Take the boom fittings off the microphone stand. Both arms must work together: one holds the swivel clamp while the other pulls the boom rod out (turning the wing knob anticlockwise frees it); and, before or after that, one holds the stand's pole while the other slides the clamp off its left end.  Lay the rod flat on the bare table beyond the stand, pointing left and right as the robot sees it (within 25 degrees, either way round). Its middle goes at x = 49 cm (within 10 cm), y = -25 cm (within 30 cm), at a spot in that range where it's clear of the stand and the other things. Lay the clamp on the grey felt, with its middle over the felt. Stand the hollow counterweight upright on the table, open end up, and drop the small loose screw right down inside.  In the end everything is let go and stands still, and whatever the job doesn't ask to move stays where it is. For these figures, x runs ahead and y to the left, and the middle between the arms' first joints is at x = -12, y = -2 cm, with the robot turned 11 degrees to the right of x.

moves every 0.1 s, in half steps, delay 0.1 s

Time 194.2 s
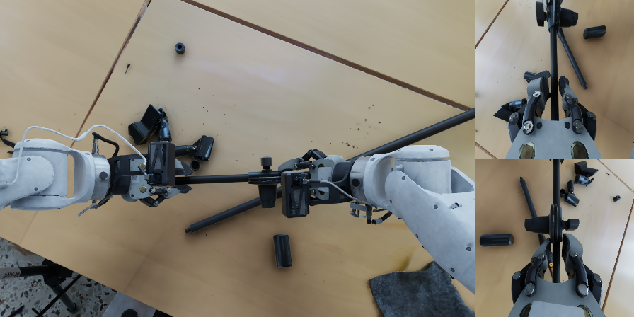C577 R523694289427567516496472596021e589607216 L477695287582557507502509400016e361622255

L425502496
L425502496
L425504496
L424504494
L424506494
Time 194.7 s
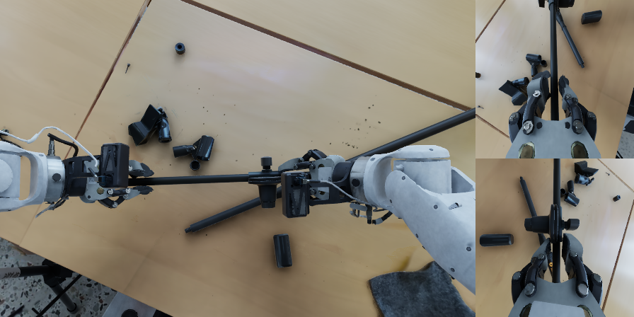C577 R523695289427567516496472596021e589607216 L460694287582556507502509400016e355608251

L422506495
L422506495
L425506496
L424504494
L422504495
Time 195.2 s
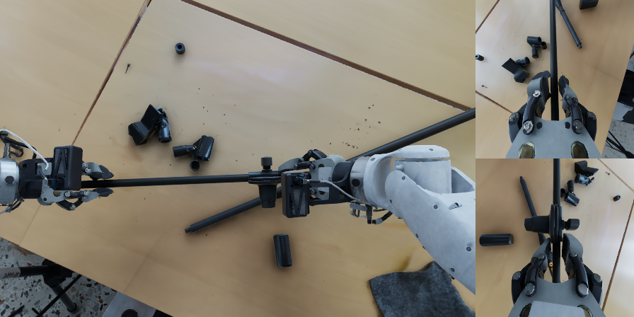C577 R523695289427567516496472596021e589607216 L442694286582556507502510400016e354595249

L423504497
L423506497
L420504496
L424504494
L422504495
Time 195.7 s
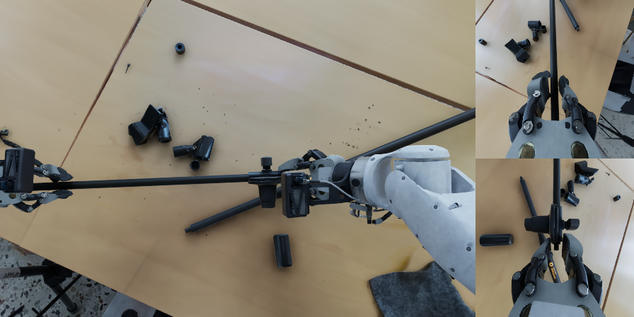C577 R523695289427567516496472596021e589607216 L423694285582556507502509400016e355588247

L423504497
L428504497e506488508
L454504497e506492508
L463502497
L466500498
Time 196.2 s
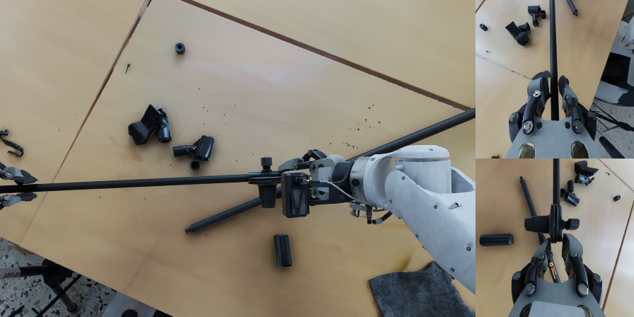C577 R523695289427567516496472596021e589607216 L409695284582557507502509400016e356586248

L464500499
L471500498
L477500498
L481500498
L484500499
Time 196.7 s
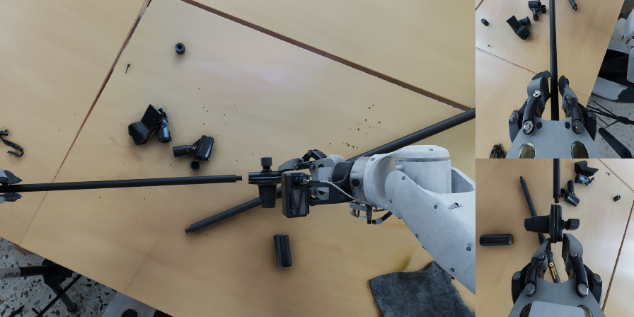C577 R523695289427567516496472596021e589607216 L403695284582557507502509400016e356586248

L484500499
L484500499
L486500498
L492500497
hold
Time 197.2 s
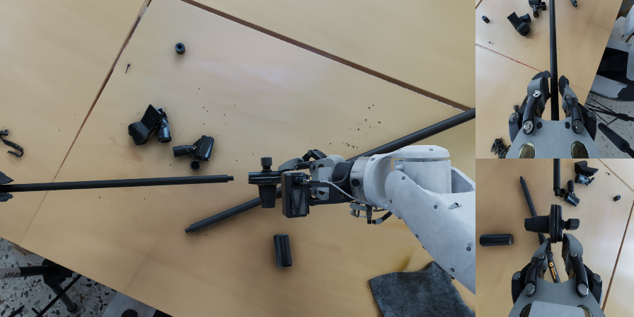C577 R523695289427567516496472596021e589607216 L399695284581558507502509400016e356586248

hold
hold
R515498491502496499490 L522494518508504498490
R532498478505492496490 L545490539515506499490
R544500471504490494490 L562482552521508497490
R526498479503494496490 L543484535514504496490
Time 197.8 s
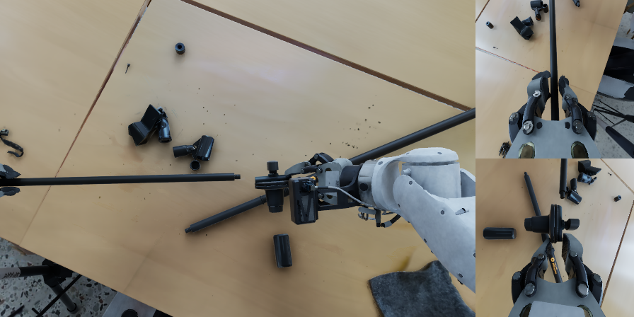C577 R528694286428568514490470595021e591606214 L406694290582557509499517402016e356587248

R526498481503494496490 L542488533514504498490
R534498473503490496490 L552490540518506500490
R544498471505490496490 L567484548521508497490
R526500481503494496490 L544488532514506498490
R526498481503494496490 L545492530507502497490
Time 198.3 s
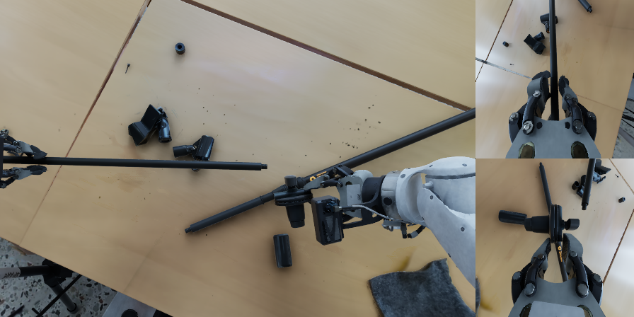C577 R536694281429569512483467593021e594604209 L417692298583555512494530405016e355590248

R532498474503490496490 L555496536
R542498471504490494490 L571490542
R527498483503494496490 L548490531
R526498481503494496490 L549492528
R535498475505490496490 L557498531
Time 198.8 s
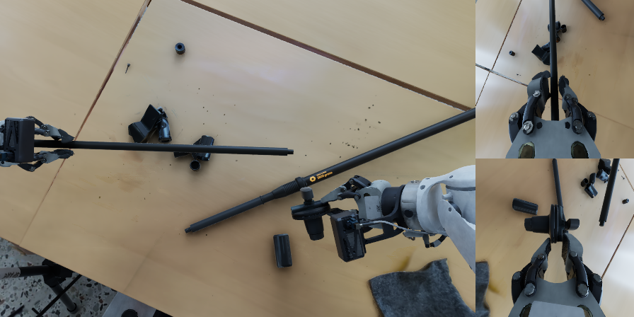C577 R543693275430571508475465590021e596602205 L428692305582555513494530405016e354598249

R542498471505490496490 L571494537
R526498481503494496490 L550492527
R526498481503494496490 L549492528
R532498474503490496490 L557498533
R542500471504490494490 L571494537
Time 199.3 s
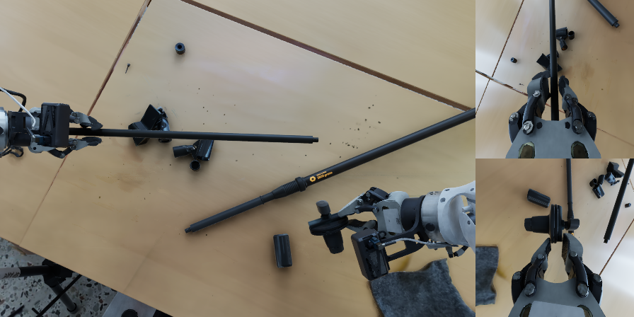C577 R551692269432573505466463586021e598600200 L443693312583555512494530405016e356608252

R529500482503494496490 L547492529
R528498480503494496490e508502479 L547492529
R535498475505490496490 L556498535
R541496474505490496490 L571494537
R527496483503494496490 L547490529
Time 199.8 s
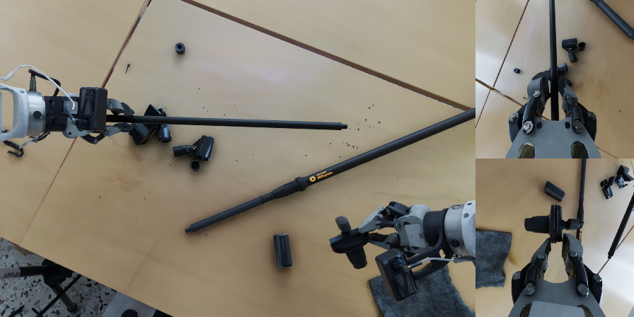C577 R560691263434575502457461582021e600599195 L456694319583555513494530405016e361621256

R529498482503494496490 L547492529
R533498476505490496490 L556498535
R542498471505490496490 L571494537
R528498480503494496490 L545492525
R529500482503494496490 L545496525
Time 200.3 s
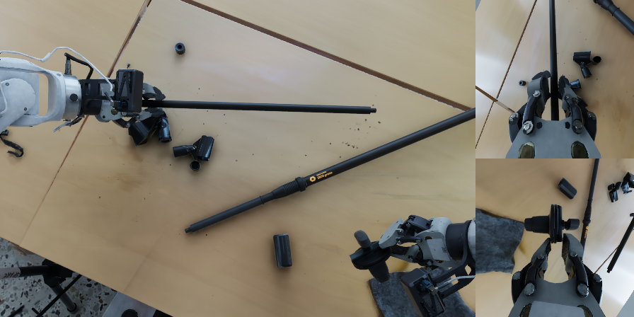C577 R568691258437578500451460577021e601597191 L469694325583554513495531405016e369632261

R535498475503492496490 L555502532
R542498471504492494490 L569496534
R527498483503494496490 L547494524
R526498481504494498490 L547496524
R535502475503492496490e505506478 L555500532
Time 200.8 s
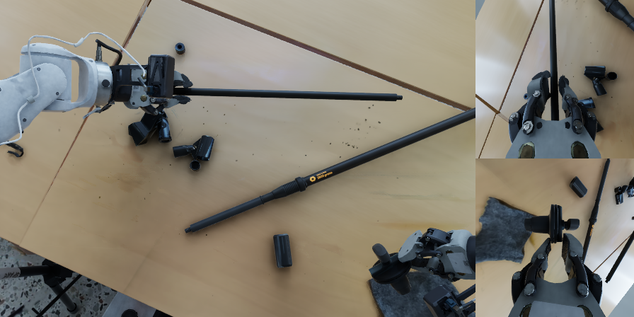C577 R575690252439579498444458571021e602597187 L481695332583554513495531405016e379638267

R544502471504492494490 L569498534
R525500484503494496490 L545496525
R525504484503494496490 L544500523
R534512477505488496490 L554506530
R540516472505488496490 L570504531
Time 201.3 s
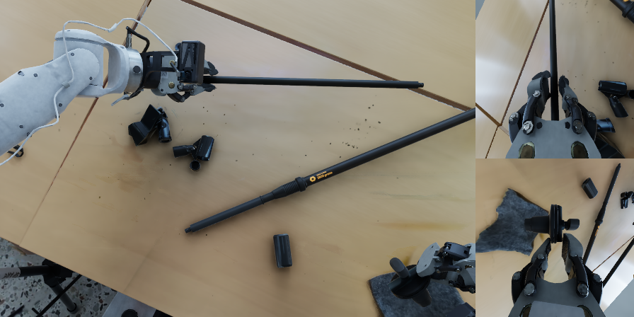C577 R583691246442582495436458565021e602597183 L495696339583554513495531405016e391642272

R525510482503494496490 L544500523
R517520485502492495490 L541514521501500502490e546492522
R519530484506486493490 L546534522e562494524
R519534484504488494490 L551534518
R516540486505488496490 L537544513499500503490
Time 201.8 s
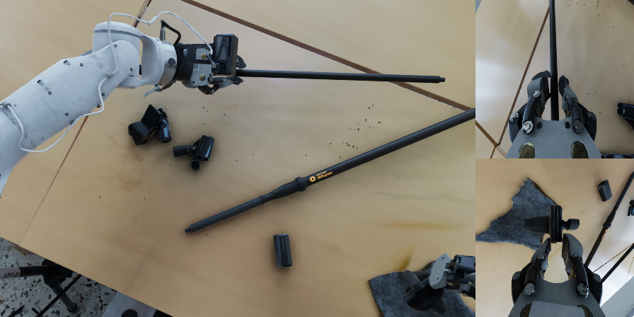C577 R589696242446584494428459556021e603599183 L507702344583555513494531405016e406643277

R514542487505488496490 L524552509500500504490
R512540488502490495490 L517552503
R507526492501494497490 L511530504
R502520495 L504518505
R501522497 L503514505
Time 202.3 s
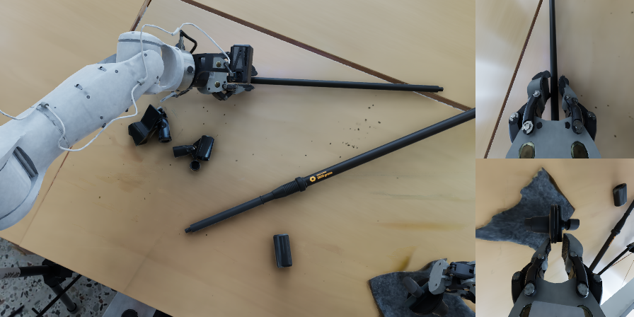C577 R591703241449586493423459549021e602601185 L511713344581557512493531405016e416644278

R499518498 L502512504
R498512501 L502506504
R498506501500500500516 L501500502501500502515
R500504500500500500516 L501498502501500502515
R500502500500500500513 L501498502500500500512
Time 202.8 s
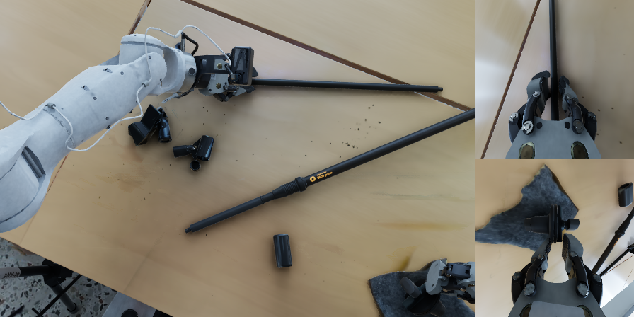C577 R591706241449586492423459549033e602602186 L512715344581557512493531405027e419645278

hold
hold
hold
hold
R512480503 L500478500
R524460504 L500456500
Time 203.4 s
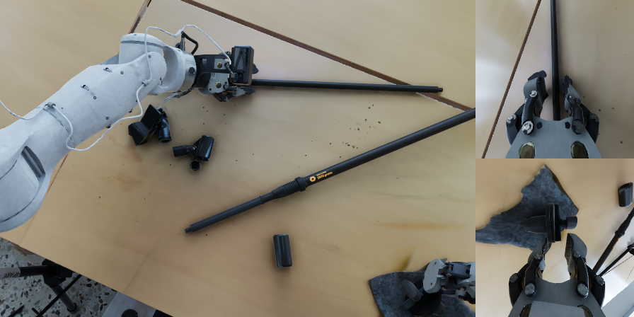C577 R591705240449585491423459549035e602602186 L512714345581557512493530405029e418644278

R520470506 L499464503
R510490502 L500488500
L497502499
L497502499
L497502499
L496502500
hold
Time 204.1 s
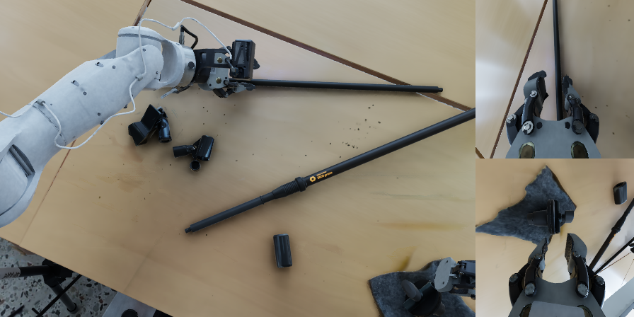C577 R594701241449586492423459549035e602600185 L512709345581557513493531405029e415644278

hold
hold
R498476501504496494525 L500476500494486505500
R496452502508490489524 L498452501487474510500
R476452511514486487515 L496444500486472509500
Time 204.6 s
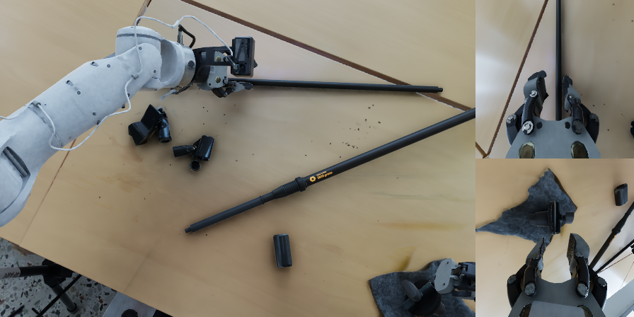C577 R594697241453588492420461546057e603599182 L511705345577562517502525403029e411644278

R458468513514486487500 L484458503485470509500
R438486514513486490500 L461478507485470509500
R433496514511488490500 L450484511485470509500
R431502513508488489500 L438496514485470509500
R431506513510486489500 L438500514485470509500
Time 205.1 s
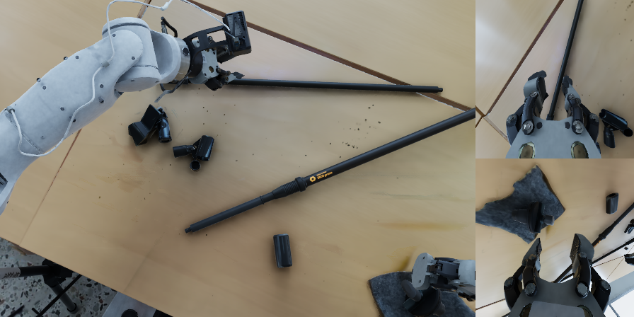C577 R581694244464593497412467534059e602595177 L500700347564572527527512404029e404645275

R429506514510486489500 L433506514484468512500
R429504514510486489500 L437504512485468511500
R429504514510486489500 L438502514485470511500
R428506512511486490500 L437504512485470509500
R428506512511484490500e497502530 L438502514485468509500
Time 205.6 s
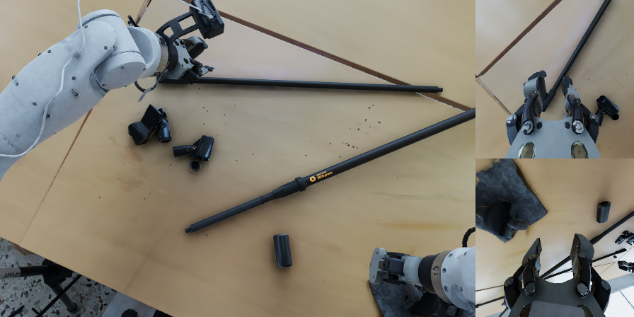C577 R564695248475597503406475521059e602593182 L484701351548582532552503415029e399644274

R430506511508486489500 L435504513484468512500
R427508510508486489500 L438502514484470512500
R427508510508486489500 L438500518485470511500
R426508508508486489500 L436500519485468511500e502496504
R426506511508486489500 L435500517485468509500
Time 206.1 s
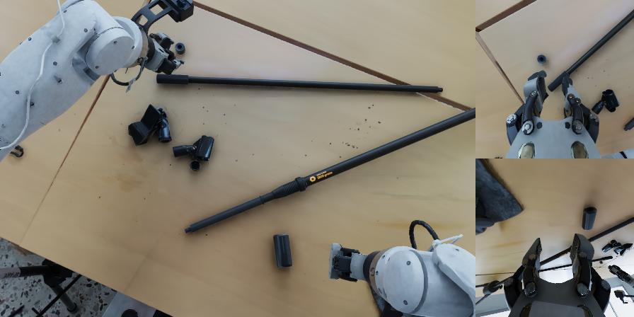C577 R548697252485598510402484508059e599593193 L466703353529591529574498433029e398643275

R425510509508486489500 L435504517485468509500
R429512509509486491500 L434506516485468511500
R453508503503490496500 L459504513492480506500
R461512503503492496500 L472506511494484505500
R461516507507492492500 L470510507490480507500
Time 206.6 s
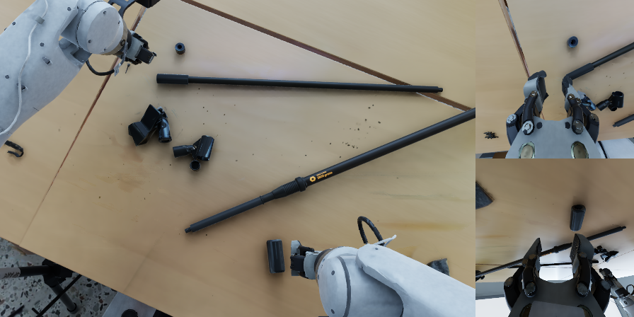C577 R534699254492599515400492499059e594594206 L453705356516596524587497451029e399641277

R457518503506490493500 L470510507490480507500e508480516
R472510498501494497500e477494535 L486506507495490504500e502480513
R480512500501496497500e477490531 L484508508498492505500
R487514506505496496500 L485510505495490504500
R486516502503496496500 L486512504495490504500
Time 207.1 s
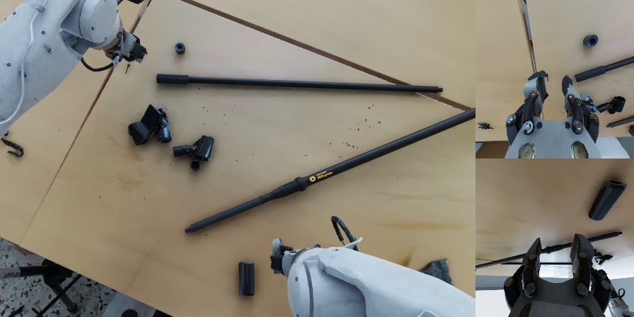C577 R528702256496598519400497493059e589594214 L448708357509598519593498462029e400639279

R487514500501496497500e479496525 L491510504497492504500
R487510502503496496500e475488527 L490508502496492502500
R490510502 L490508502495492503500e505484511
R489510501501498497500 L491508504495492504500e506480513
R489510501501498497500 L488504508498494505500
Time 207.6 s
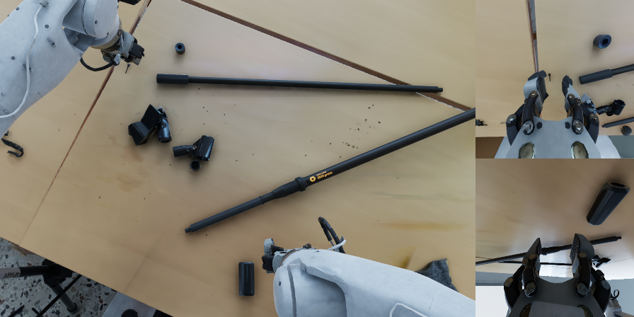C577 R525705256498598521400500491059e585594219 L446710357506599515595499469029e402637280

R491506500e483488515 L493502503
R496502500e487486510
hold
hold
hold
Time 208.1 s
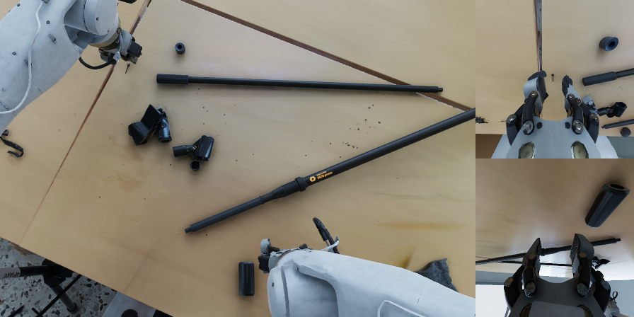C577 R524706256498598521401500490059e583594222 L445711357505599515596500470029e403636281

hold
R476496482500504500500
R452492465500508500500
R437492455499506503500e482524524
R454494469e477502522
R467498476500500500500
R470502479500504500500
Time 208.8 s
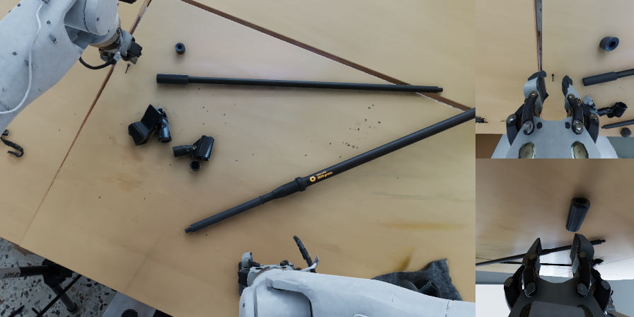C577 R515704249500598522400501496059e579598226 L445711357505599515596500470029e403636281

R468506475
R475504481498502501500
R479504483e474492519
R482502486e472486520
R489502490502500499500
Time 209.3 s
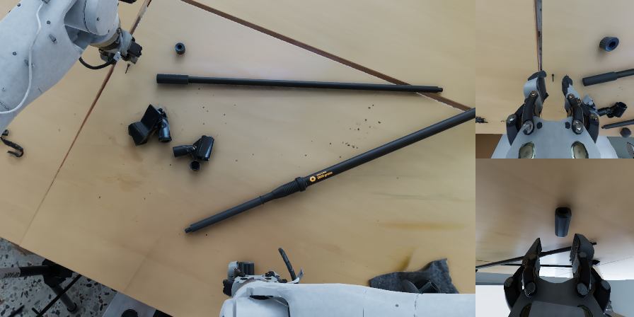C577 R509705244500598521400500498059e574598231 L445711357505599515596500470029e403636281

R489502492
R485504487498502501500e470482516
R485502487e461470521
R496500497
hold
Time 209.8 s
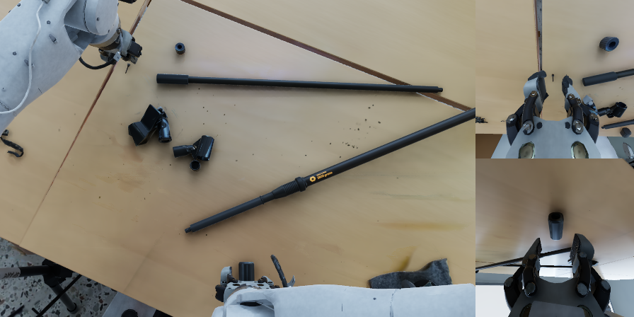C577 R506706243500598521400500500059e568595234 L445711357505599515596500470029e403636281

Re490490502
Re490490502
hold
hold
hold
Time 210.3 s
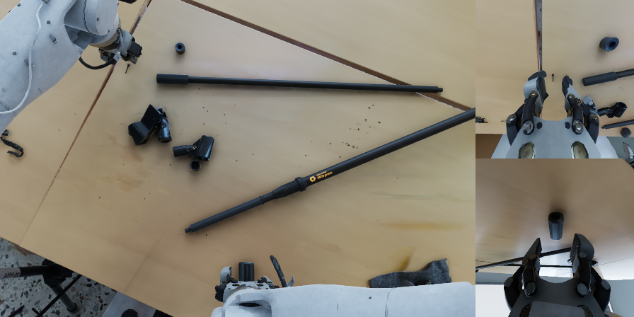C577 R506706243500598521400500499059e566594235 L445711357505599515596500470029e403636281

R499506498500500500487 L500504500500500500487
R500510496500500500487 L497506499500502500487
R500514496500500500491e468480513 L496510497500502500491
R500516496e457472516 L494512496
R505514502 L493512494
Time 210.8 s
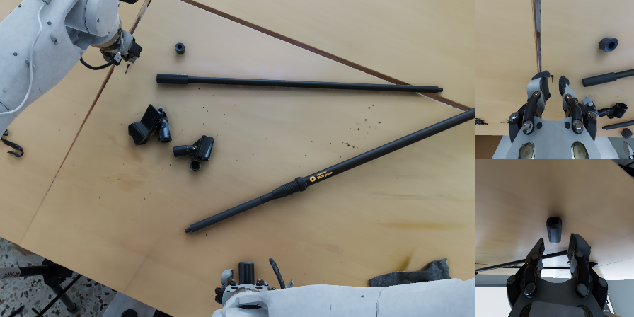C577 R506708241499598521400500500047e563593236 L445712357505599515595500470016e403636281

R505514502 L494512496
R502514499e469486510 L494512496e492492502
R499514498e463482511 L494512496e490490502
R505512502 L489508501502502504500
R504514503 L494508501
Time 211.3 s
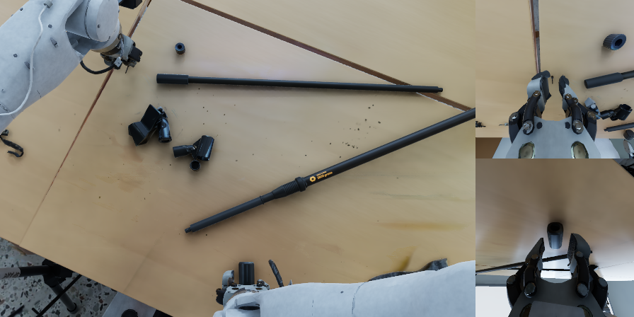C577 R506712241500598521400500499047e556590238 L444714357505599515595500469016e402636281

R500516500 L495510498500502500500
R500516500e479500508 L494512496
R500514500e477498507 L494512496498502501500
R504514503 L495512498
R502514504 L497512499
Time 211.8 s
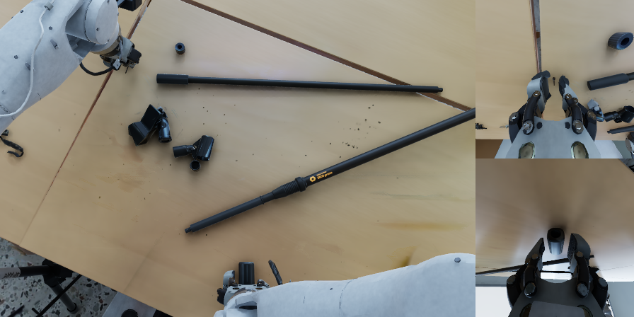C577 R507715241500598521400500499047e554591240 L444716357505599515595500468016e402636281

R499510503 L497510499
R499504503 L497508499
L496508497
L496508497e497492504
L496510497e497492504
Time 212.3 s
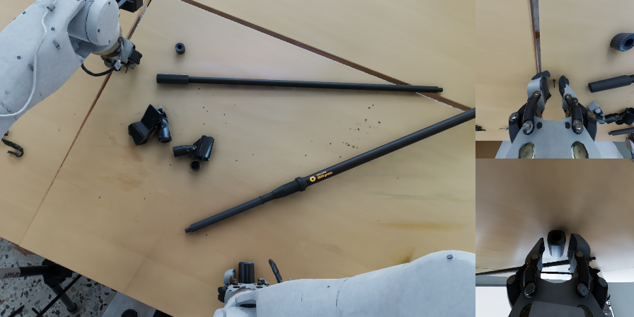C577 R507717241500598521400500500047e553592240 L445718357506599515595499467016e403636281

L494506501
L493508499
Re492492502 L495510498
L500500500
R500500500 L500500500
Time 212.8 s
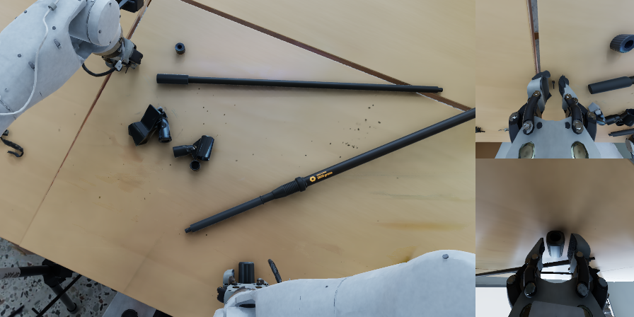C577 R506717241500598521400500499047e552592240 L444718357506599515595500468016e403635282

hold
hold
R497500499500500500489 L497502499502500499494
R498500501501500502489 L497504499502500499494
R498500501501500502460 L497504499500500500486
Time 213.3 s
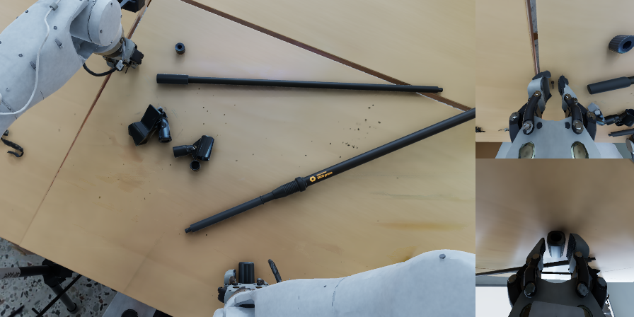C577 R506717241500598521400500499037e552592240 L444718357506599516595500467011e403635282

R500500500500500500463 L497504499500500500489
R502500499500500500469
R502500499500500500469
R500500500500500500469
R500488500 L499486498
R500476500 L500470500
R500454500 L502436504
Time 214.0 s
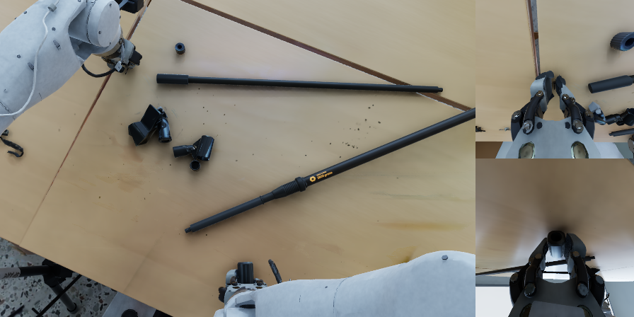C577 R506715241500598521400500499032e552590239 L444716356505599515594500467004e402634282

R498436501 L503408505
R497456504 L502434510
R498484505 L502474508
hold
hold
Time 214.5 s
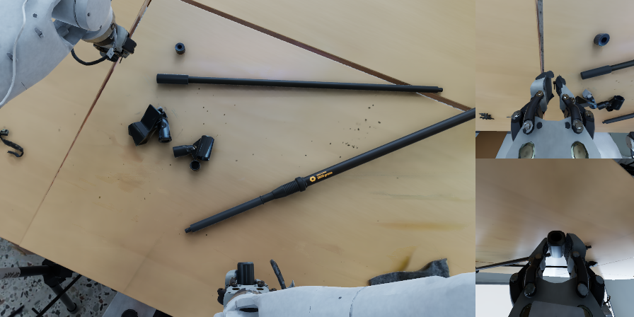C577 R506707241500598522400500500032e556583236 L444705357506599516594500467004e396631281

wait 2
R496498502494510512490 L508486481504506494497
R495496504488522521490 L517476461509512487497
R500494509485526525490 L520474453512516483497
R501494511485526525490 L520474449512516483497
R501494511487528524490 L520474449512516483497
R501496511488528526490 L520474449510516484497
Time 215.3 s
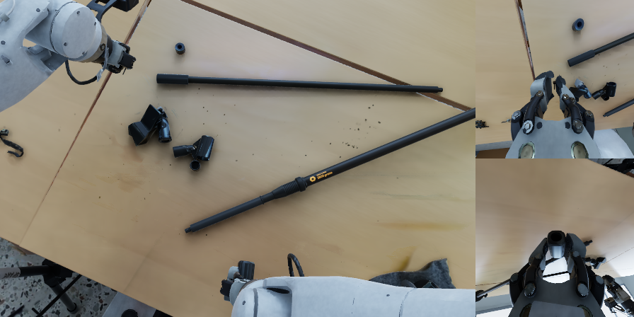C577 R505705242482598511404480521032e567584231 L449698346522595523589490456004e383630274

R501498506486526527490 L520474449510516484497
R502498508485526525490 L521474450513516485497
R500496509485528525490 L520478449513516485497
R499496507485528525490 L521482446510516484497
R499498507485526525490 L518486445510516484497
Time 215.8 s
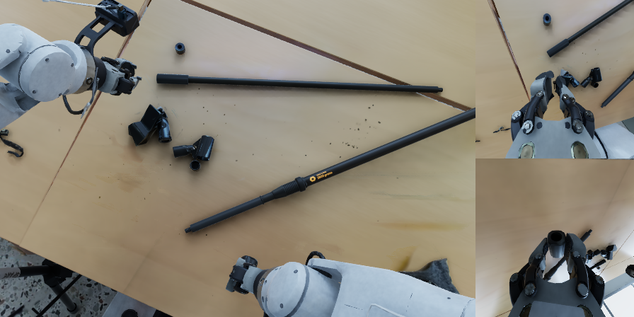C577 R504704243461592505419463546032e580588223 L455692333539588529580483442004e370627266

R499498507485526525490e544534466 L520490444512516483497
R499498507485528525490e543538464 L521496441510516484497
R496498506485528525490 L520502440511516486497
R497498508486528527490 L521502441511516486497
R499500507486528527490 L520504440510516484497
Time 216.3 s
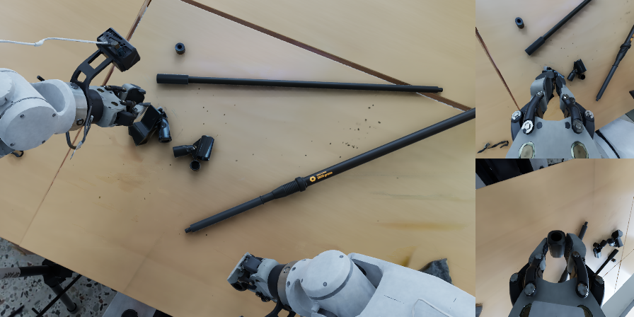C577 R503703245442581505442455568032e589595215 L461690320555577531568479430004e362621258

R501502506483526526490 L520506440510516484497
R498502505483526526490 L518510436509516487497
R499502507485528525490 L520508435509516487497
R498502505485526525490 L521508437508516485497
R498502505483526526490 L519508438508516485497
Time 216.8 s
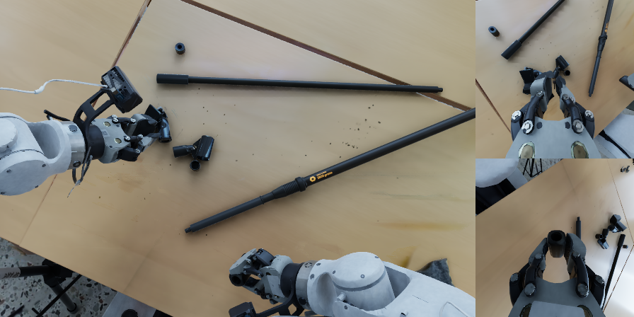C577 R502702247426567510471455585032e594603208 L467690306570564530555479419004e358617254

R499504507483526526490e517542470 L519508438508516485497
R499504507485528525490e516544468 L521506437510516484497
R499504507485528525490 L521506437510516484497
R498504505485526525490 L519508438508516485497
R499506507485526525490 L520506440508516485497
